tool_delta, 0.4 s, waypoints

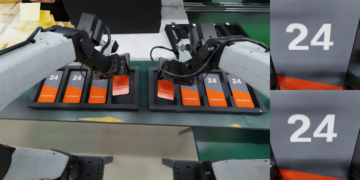R 124 448 265, -43 88 20, 90 44 0, 78. L -67 431 279, 45 88 18, 89 -44 -8, 78. Camera 561, -1 90 43, 100 1 0

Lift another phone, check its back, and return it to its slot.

R502520515455496495489 L493483529547494499490
